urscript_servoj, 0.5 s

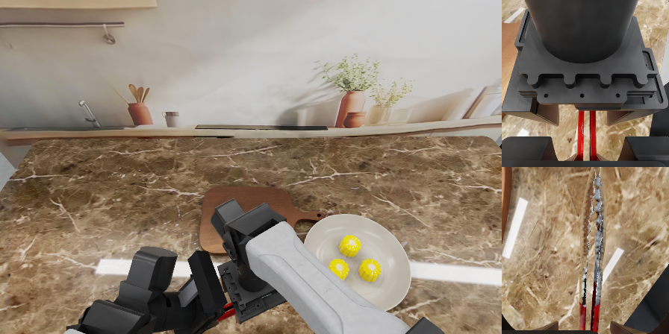R joints 34 113 96 -73 0 99, 293 27 91, 0 0 -100, -91 -42 0, 60. L joints -16 77 46 -25 34 38, 270 69 79, 29 -66 -69, -91 -41 1, 19. Camera 91 -7 706, 68 0 -73, 1 -100 0
servoj([0.5900, 1.9747, 1.6720, -1.2705, 0.0000, 1.7256]) # right
rq_move(48) # right
servoj([-0.2800, 1.3432, 0.8083, -0.4428, 0.5852, 0.6699]) # left
rq_move(189) # left

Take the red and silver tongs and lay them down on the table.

servoj([0.5903, 1.9747, 1.6496, -1.2611, -0.0008, 1.7348]) # right
rq_move(255) # right
servoj([-0.2799, 1.3460, 0.8083, -0.4418, 0.5824, 0.6736]) # left
rq_move(255) # left
